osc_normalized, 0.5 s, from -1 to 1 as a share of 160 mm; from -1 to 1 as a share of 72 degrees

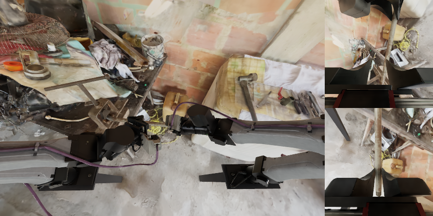R 212 -64 9, 32 73 -60, 93 -11 35, 20. L 195 81 91, 67 -57 -48, -59 0 -81, 50. Camera -24 -1 567, 52 -1 -85, -1 -100 0

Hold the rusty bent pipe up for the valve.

[-0.004, -0.005, -0.003, -0.002, 0.002, 0.000, 1.00, 0.045, 0.054, -0.242, 0.009, -0.003, -0.015, -0.15]
